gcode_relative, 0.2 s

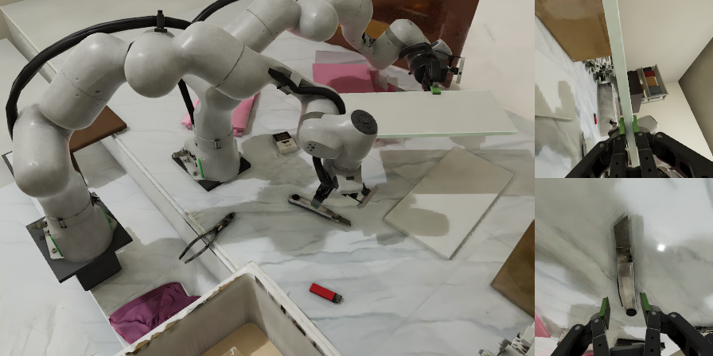R 336 342 51, -29 -1 -96, 30 -95 -8, 50. L 385 751 252, 71 -71 3, -3 2 100, 12. Camera 879 -331 970, -54 47 -70, 66 75 0

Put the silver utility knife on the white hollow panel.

T1 G91 G1 X-0.6 Y-3.4 Z-10.7 A-0.1 B0.1 C0.0 S49.8
T2 G91 G1 X0.0 Y0.0 Z0.0 A0.0 B0.0 C0.0 S0.0
